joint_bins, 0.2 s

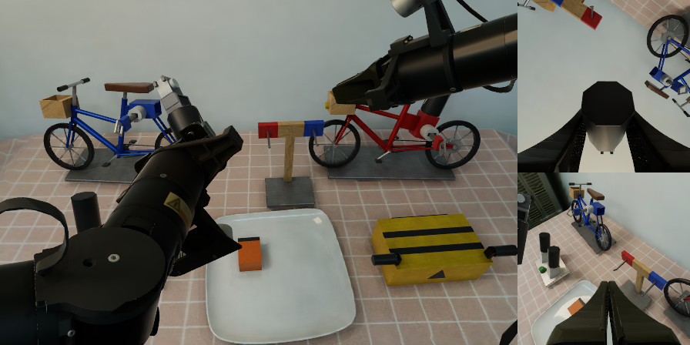R joints 10 89 -79 52 52 -60, 380 -89 309, 45 71 -54, 79 -60 -13, 0. L joints -62 75 -49 85 56 40, 312 98 286, 96 -7 -27, -9 85 -52, 36. Camera 15 16 541, 70 1 -72, 0 -100 -2

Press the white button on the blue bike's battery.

135 127 127 129 131 129 0 123 122 133 127 127 138 0
